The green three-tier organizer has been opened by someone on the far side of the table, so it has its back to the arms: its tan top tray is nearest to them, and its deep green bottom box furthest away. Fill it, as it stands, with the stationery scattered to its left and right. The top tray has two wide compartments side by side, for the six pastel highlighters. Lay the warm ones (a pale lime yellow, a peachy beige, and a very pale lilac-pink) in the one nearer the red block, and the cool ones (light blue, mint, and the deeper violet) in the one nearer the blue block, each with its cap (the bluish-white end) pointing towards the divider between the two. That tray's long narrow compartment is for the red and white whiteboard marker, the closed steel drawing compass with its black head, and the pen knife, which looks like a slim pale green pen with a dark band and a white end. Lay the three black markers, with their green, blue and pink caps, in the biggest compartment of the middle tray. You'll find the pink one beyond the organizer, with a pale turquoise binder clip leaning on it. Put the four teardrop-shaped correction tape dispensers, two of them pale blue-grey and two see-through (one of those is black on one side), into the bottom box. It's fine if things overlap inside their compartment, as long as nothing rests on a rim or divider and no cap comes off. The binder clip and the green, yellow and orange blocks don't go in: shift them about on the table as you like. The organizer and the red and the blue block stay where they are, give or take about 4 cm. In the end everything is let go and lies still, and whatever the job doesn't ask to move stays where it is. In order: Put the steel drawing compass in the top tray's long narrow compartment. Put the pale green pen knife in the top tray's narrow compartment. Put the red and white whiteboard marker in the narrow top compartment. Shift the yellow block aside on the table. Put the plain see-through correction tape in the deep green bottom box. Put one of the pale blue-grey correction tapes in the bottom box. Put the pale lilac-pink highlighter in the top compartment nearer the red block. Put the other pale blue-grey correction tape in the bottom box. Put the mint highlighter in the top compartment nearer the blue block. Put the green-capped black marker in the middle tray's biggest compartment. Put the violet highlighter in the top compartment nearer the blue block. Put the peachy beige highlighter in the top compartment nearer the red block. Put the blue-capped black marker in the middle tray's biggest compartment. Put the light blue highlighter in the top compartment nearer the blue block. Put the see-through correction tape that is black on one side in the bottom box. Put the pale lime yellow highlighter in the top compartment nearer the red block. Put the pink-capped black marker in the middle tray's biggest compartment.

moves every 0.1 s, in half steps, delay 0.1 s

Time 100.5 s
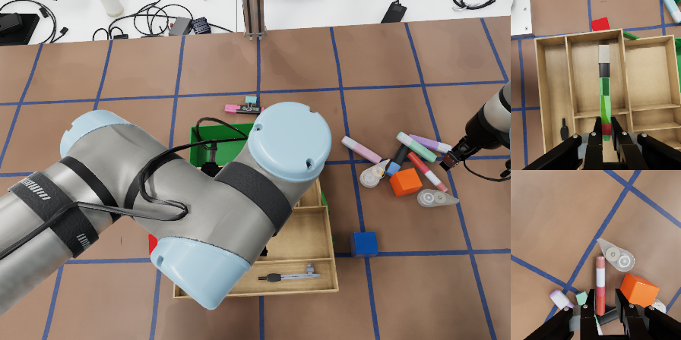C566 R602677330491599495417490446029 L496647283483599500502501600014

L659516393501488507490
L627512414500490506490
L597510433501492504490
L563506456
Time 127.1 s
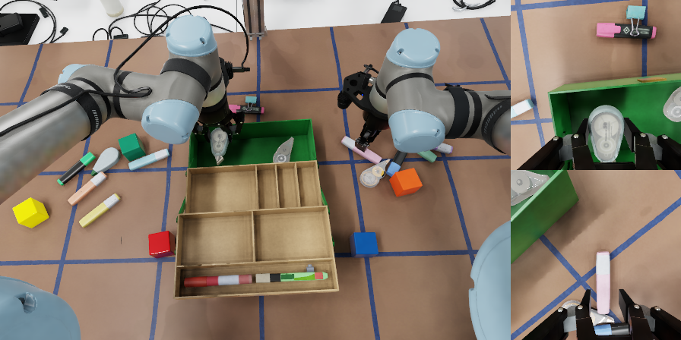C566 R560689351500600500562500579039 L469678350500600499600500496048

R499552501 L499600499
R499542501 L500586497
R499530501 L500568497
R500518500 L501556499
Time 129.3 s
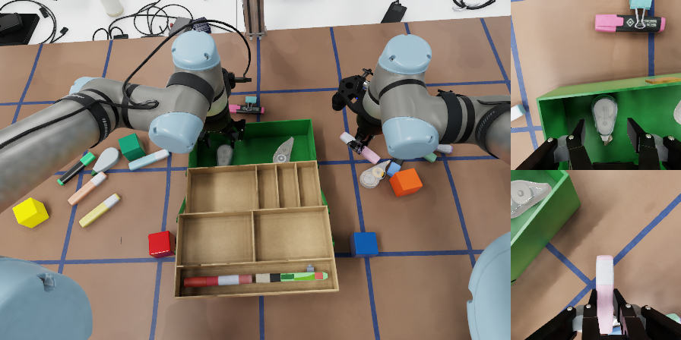C566 R554683346500600500575500566023 L467677350500600499600500494057

R393374415500596500490 L346412503500550500508
R390374412500598500490 L315456503501558499508
R389374410500600500490 L298492500500564500508
R387376409500600500490 L289514500500566500508
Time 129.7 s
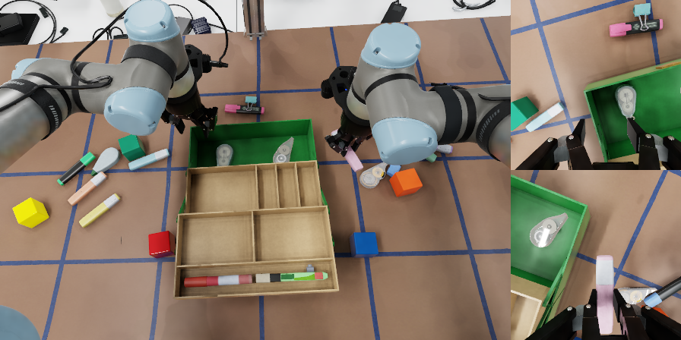C566 R541669336500600499595501531023 L449667350500600499596500473060

R386380408501602499490 L286528500501568499500
R383384408501602499490 L285536502501570499500
R379396403501604499490 L285542502501570499500
R376406401501604499490 L285544502500570500500
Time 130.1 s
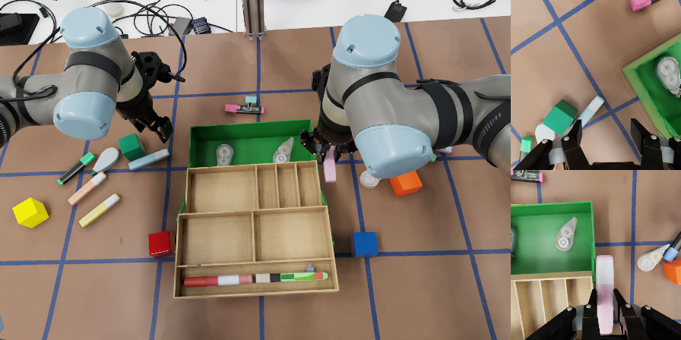C566 R527655325500600499599500489023 L423671350500600499585500447065

R370420395501606499490 L298544500500566500500
R368434392501606501490 L309542500500562500500
R362450389501606501490 L346538500500550500500
R360464388501606501490 L380530500500538500500
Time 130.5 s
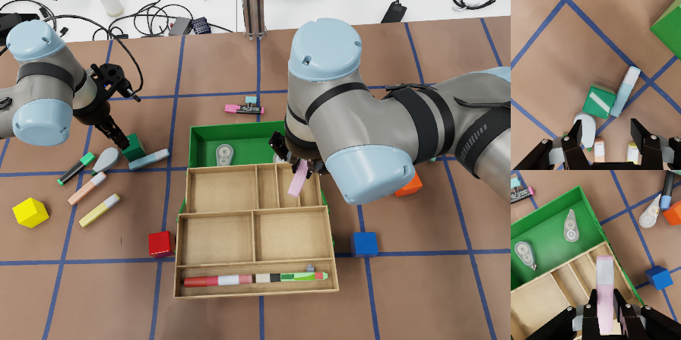C566 R512647312500600499585500448023 L399676351500600499568500426065

R358480385501606501490 L422520499500524500500
R356494384500604500490 L453512499500514500500
R356504384500602500490 L475506500500508500500
R355512382500602500490 L487504502
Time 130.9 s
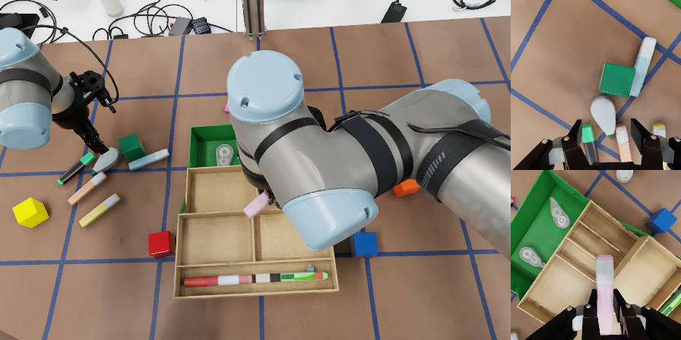C566 R495645298500600500555500417023 L391678350500600499560500420065

R363516391501594499490 L494502500
R372516399501588499490
R397512419501570499490
R420508438501554501490
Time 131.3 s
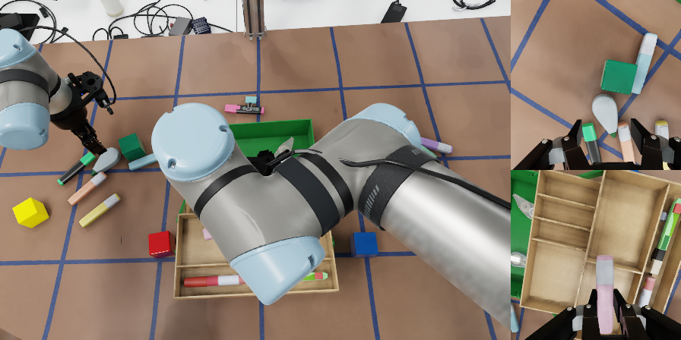C566 R479647286500600500520499402023 L390678351500600499559500419065

R449504461501536501490
R469502478501522501490
R483498489501512501490
R490498496
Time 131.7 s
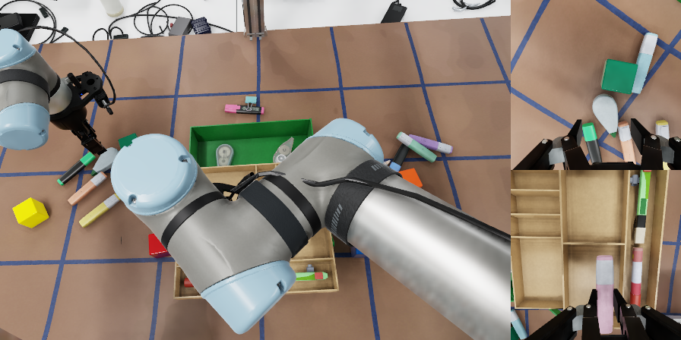C566 R473648281500600500506500400023 L390678350500600500559500419065

R494496497
R497496500
R497496500
hold
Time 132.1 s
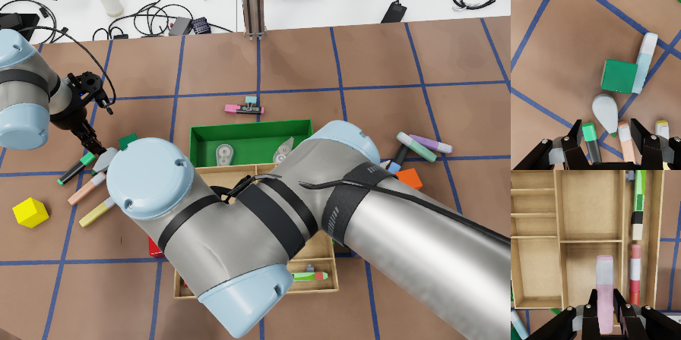C566 R472648280500600500504500400023 L390678350500600499559500419065

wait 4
R501512501 L500510500
R501522501 L500522500500502500500
R501538501 L501550499500504500500
R503554500 L503574500500506500500
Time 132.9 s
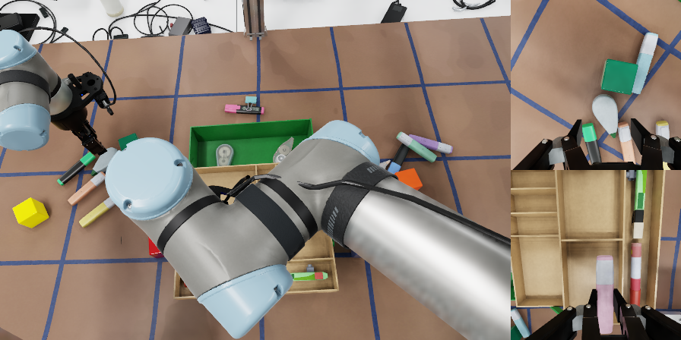C566 R472649281499600501504501400023 L390680350500600499559500419065

R503562500 L503584500
R503562500 L503586500
R503558500 L501576499
R503552500 L500564500
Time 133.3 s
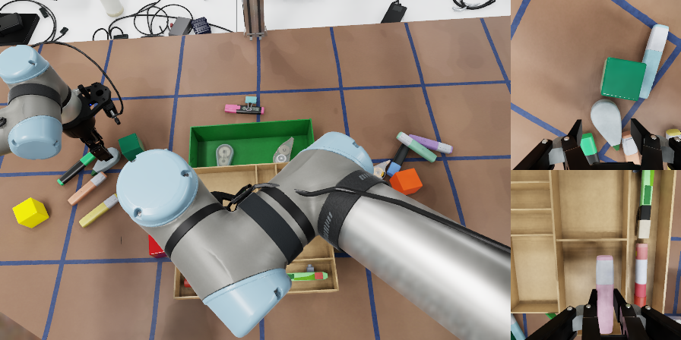C566 R472655281499600501504501400023 L390690350500600499557500418065

R503538500 L500552500
R503526500 L500544500
R503518500 L500530500
R503512500 L500520500
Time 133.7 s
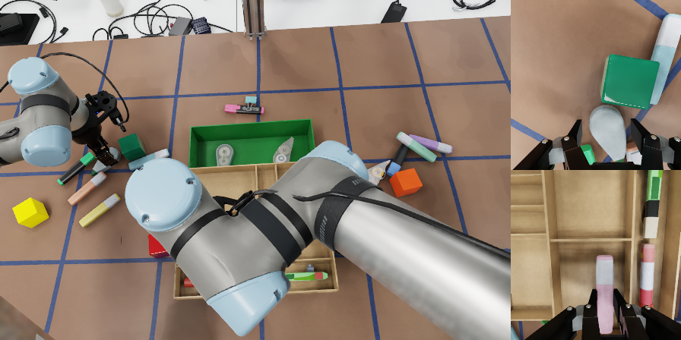C566 R472659281499600501504501400023 L390696350500600499557500418065

R503510500499502499514 L500512500500500500460
R503508500499502499507 L500508500500500500460
R503506500499502499507 L500504500500500500460
R503502500499502499507
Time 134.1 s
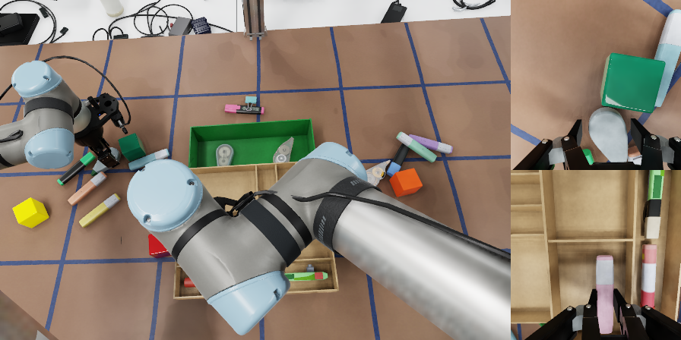C566 R472660281500600500504500400025 L390697350500600500557500418057

R501500499500500500505 L500500500500500500460
L500500500500500500460
L500500500500500500460
L499500499500500500460
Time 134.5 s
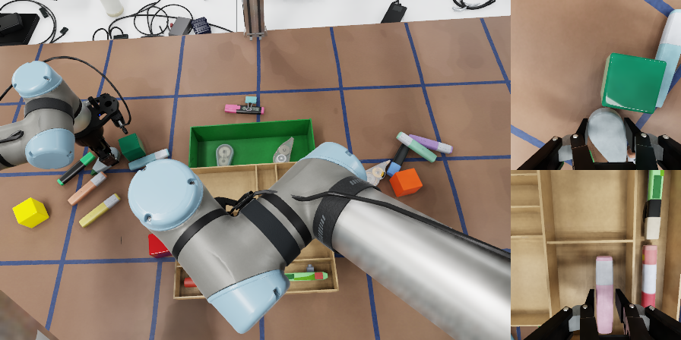C566 R472661281500600500503500400030 L390697350500600500557500418049

hold
R499496501
hold
hold
hold
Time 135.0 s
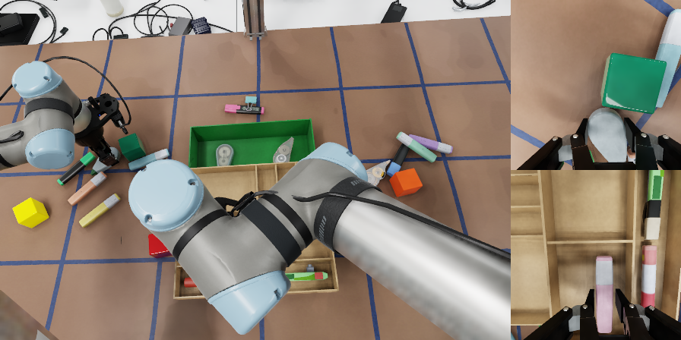C566 R472660281500600500504500400030 L390697351499600500557500418049

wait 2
R500488500 L499486499
R500476500 L499472499
R506446503 L501436499
R510420507500502500500 L499402501
R553420529503510500500 L523364503501494499490
R594428553504516499500 L548340502501486499490
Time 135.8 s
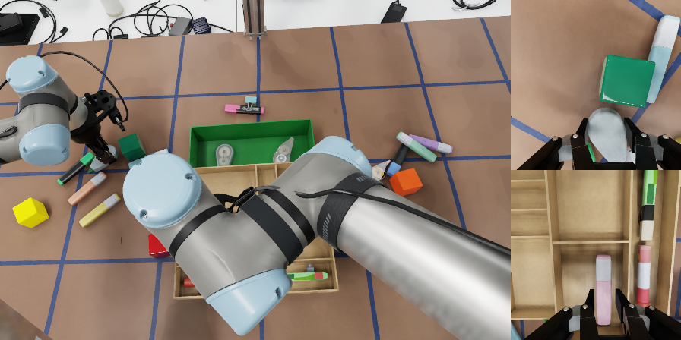C566 R473654281500600500503500400030 L390690350500600499557499418049

R635444574507522499500 L599358502501472499490
R663458588508524500500 L641384502500460500490
R679470595510526498511 L675418501500450500490
R686474599510528498511 L695446501500444500490
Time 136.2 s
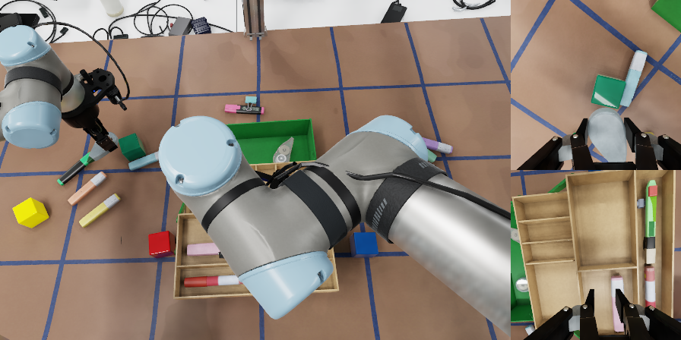C566 R489647290500600503494503400030 L403675350500600499567499426049

R690480600510528498511 L706462501500442500490
R692484602510530498511 L711470500501440501490
R692496602510530498500 L714476500501438501490
R692504602510530498500 L715480498500438500490
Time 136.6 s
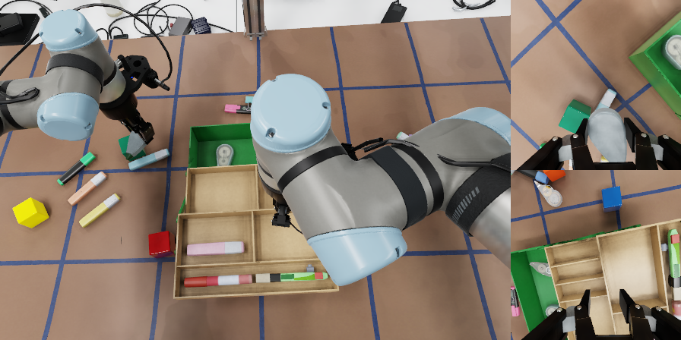C566 R512644303501600508483508402041 L428670351500600499583499444049

R692518602511530497500 L716482500500438500490
R692530599510530496500 L718482498500438500490
R689546599510530496500 L718482498500438500490
R688558597510530496500 L718482498500438500490
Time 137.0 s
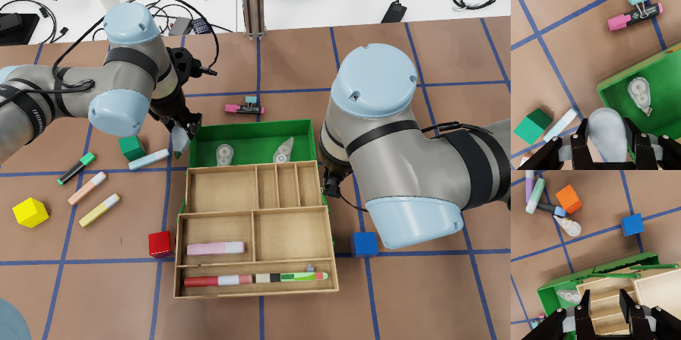C566 R532646314503599511472512405041 L450669351500600500593499464049

R683572596510528496500 L705484500500442500490
R680584593510528496500 L691484500500446500490
R679592592510528496500 L653488499500456500490
R678596590508528494500 L619490499500466500490
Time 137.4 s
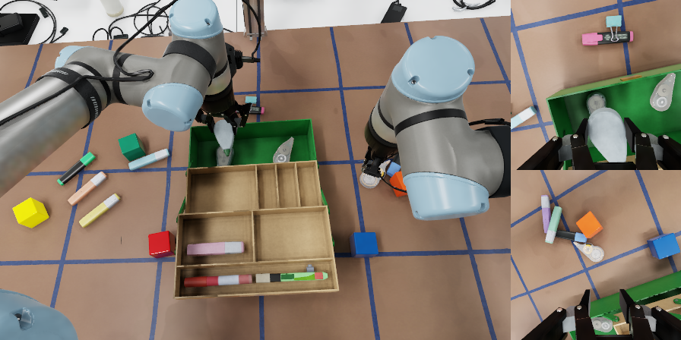C566 R556655327507599516460517410041 L478667351500600500600499490049

R676598589507530496500 L576492499500478500490
R675600590507530496500 L545494500500488500490
R662594583507528496500 L524496501500494500490
R651588578507524496500 L511496500
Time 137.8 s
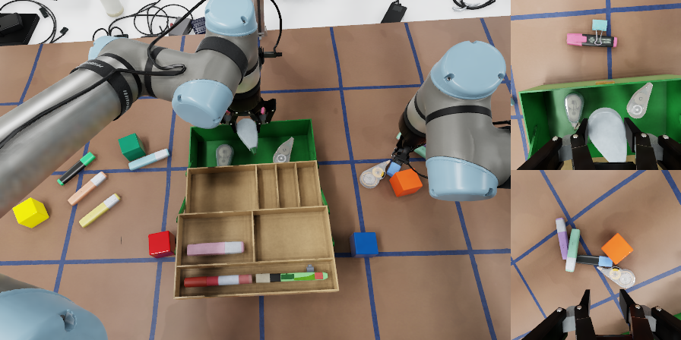C566 R577666338511598518450521416041 L487666351501600500600499499049

R621570560506520497500 L506496500
R594554547506514497500 L503496500
R562536531503510497500
R537522519501506499500
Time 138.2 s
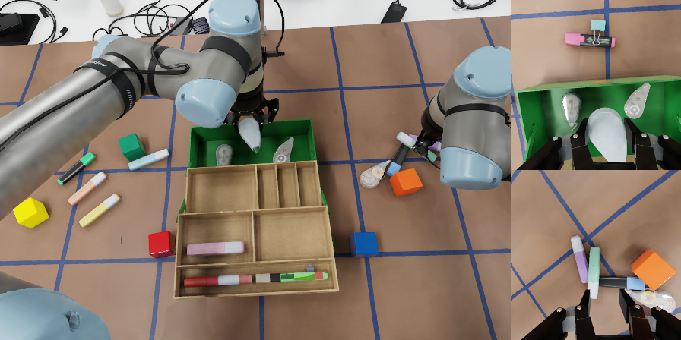C566 R590674345514597520444524421041 L487666351501600500600499500049

R520512511
R510506507
R506504503
R504502501
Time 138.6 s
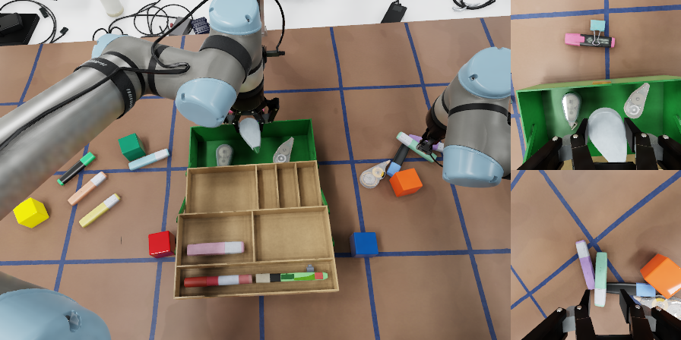C566 R593676346514597520443524422041 L487666351501600500600499500049

hold
hold
hold
hold
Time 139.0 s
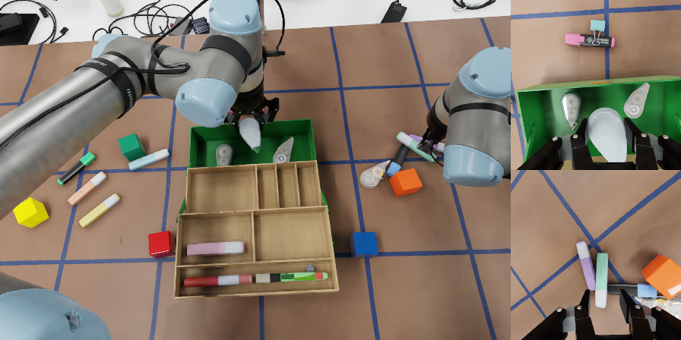C566 R593676346514597520443524422041 L487666351501600500600499499049

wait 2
R501510501 L500512500
R503520503 L500524500
R509544508 L500550500500504500490
R514568511 L501576501499506501490
R516580513 L503598500499508501490
R516584513 L503610500499508501490
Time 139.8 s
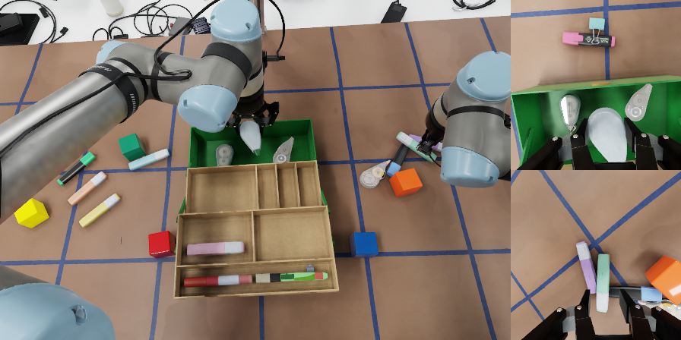C566 R595681348514597520443524422041 L487672351501600500600499498049

R511574511 L501614499500506500490
R509562508 L501616499
R507550507 L501602499
R506542506 L501588499
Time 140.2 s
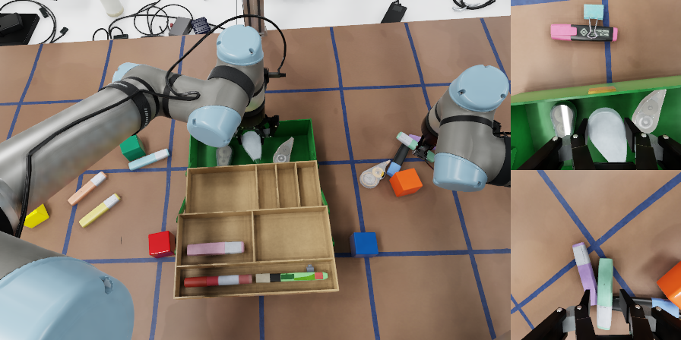C566 R596689349514597520443524422041 L488685351500600500600500496049

R503530503 L501570499
R501520501 L500558497
R500512500 L500540497
R499506499 L500528497
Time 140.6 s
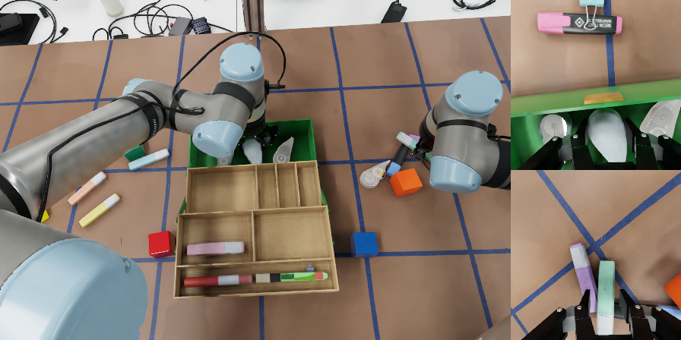C566 R597693350514597520443524422041 L488693351501600500600499495049

R499504499 L501518499499500501514
L501512499499500501509
L501508499499500501509
L501504499499500501509
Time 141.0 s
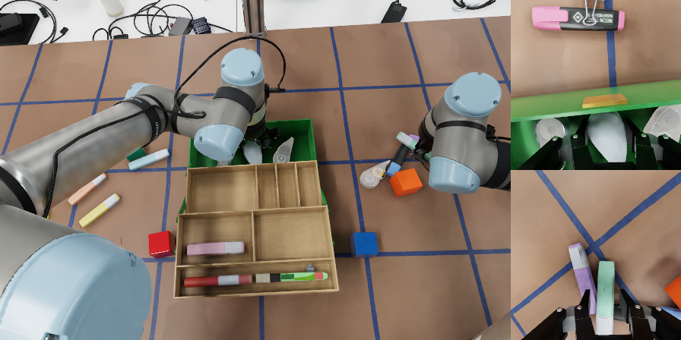C566 R596693350514597520443524422041 L488695351500600500600500495049

L501502499500500500509
hold
hold
hold
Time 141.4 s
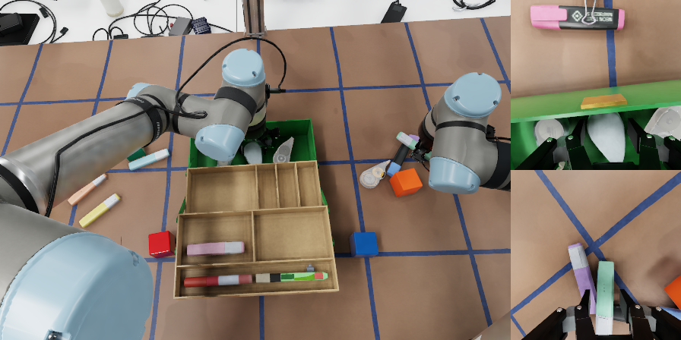C566 R596693350514597519443524422041 L488695351500600500600500495058

R500500500
R501502501
R501504501
R501506501
R501508501
R501510501
R501510501
R501510501
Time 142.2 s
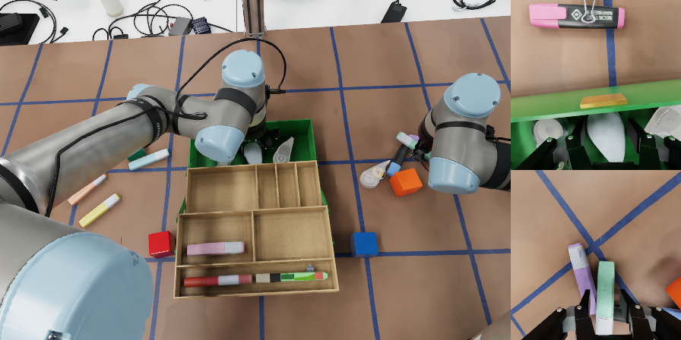C566 R596694350514597520443524422041 L488695351500600500600500495058

R501508501500500500460
R501506501500500500460
R501504501500502500460
hold
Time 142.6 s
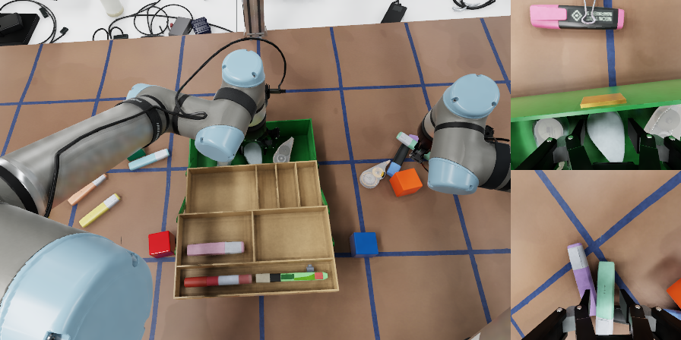C566 R596695350514597520443524422028 L488695351500600500600500495058

R501502501500502500472
R500502500500500500476
R501502499500500500476
R500500500500500500476
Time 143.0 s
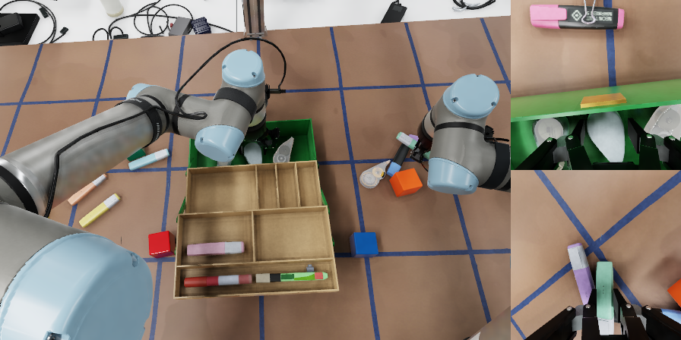C566 R597695350514597520442525422023 L488695351500600500600500495058

hold
R500498500
hold
R499486496 L500488500
R497474494 L500474500
R490442487 L500440500
R484414482 L500410500
R457388461497492500490 L490370499
R432370441494486500490 L482338499500504500500
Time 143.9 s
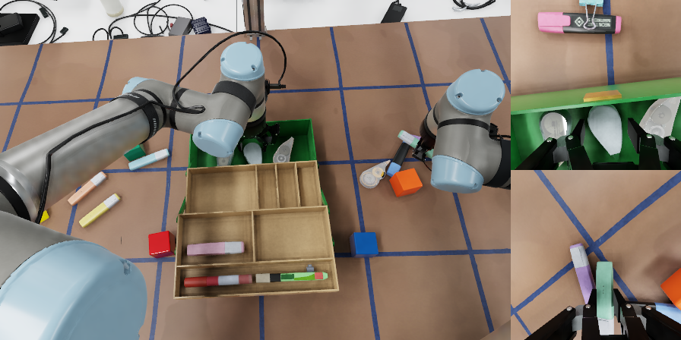C566 R596689349514597519442524422023 L488689351500600500600500495058

R403368419490478499490 L435342495500510500500
R380372402487472499490 L391358491500518500500
R368378392486468497490 L347402487500526500483
R359384387486466497490 L315442483500530500483
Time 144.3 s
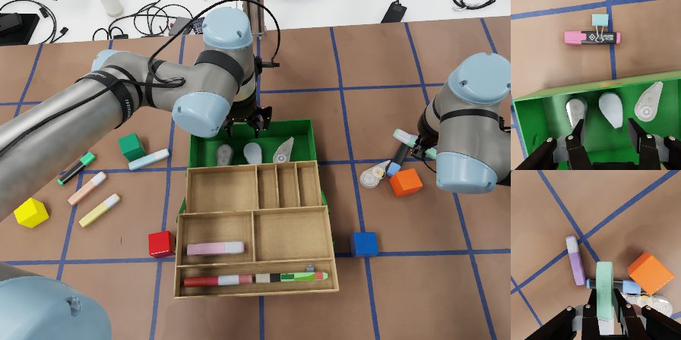C566 R584672339513598517450521416024 L479669351500600500600500491058

R355390382484464496490 L296476479500534500483
R352396380484464496490 L288496479500534500490
R346406377484462496490 L282510479500536500490
R345412375484462496490 L281518478500536500500
